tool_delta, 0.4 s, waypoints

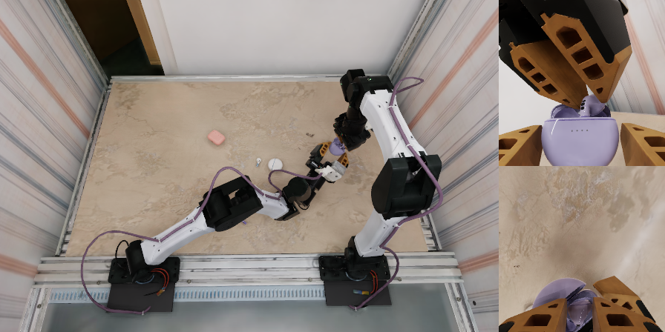R 287 767 504, 8 100 4, 43 1 -90, 15. L 261 793 496, 59 -33 74, 80 37 -47, 49. Camera 939, 0 87 49, 100 0 0

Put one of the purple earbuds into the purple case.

R500500500500499500515 L500500500501501500457
